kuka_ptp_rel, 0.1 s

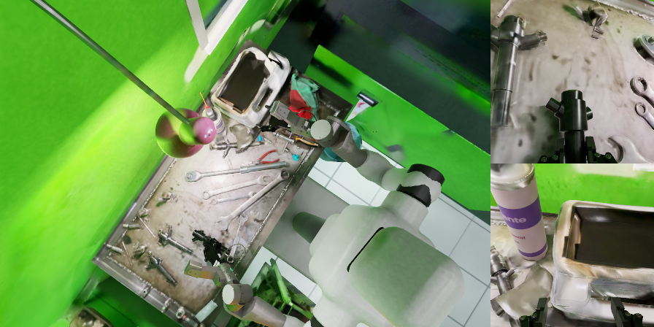R joints -8 14 1 -125 7 61 6, 466 -230 141, 80 12 -59, 16 -99 1, 70. L joints 29 19 -12 -126 -50 53 13, 373 284 51, 70 -18 -69, 8 -94 33, 23. Camera 358 28 1212, 6 -7 -100, -82 -57 -1

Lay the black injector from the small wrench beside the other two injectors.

L: PTP_REL {A1 -3.14, A2 1.51, A3 1.69, A4 2.16, A5 -1.60, A6 0.22, A7 1.30}
L: GRIP(0.0)
